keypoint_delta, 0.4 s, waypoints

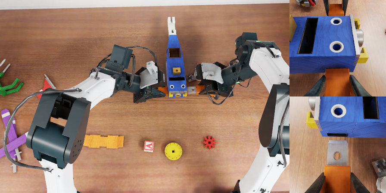R 182 820 340, -64 77 -6, -3 5 100, 26. L 49 824 335, 86 52 -1, 2 -6 -100, 26. Camera 904, -1 93 36, 100 1 0

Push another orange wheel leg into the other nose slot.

R499503501500501523501499472 L500500500499502525501499474
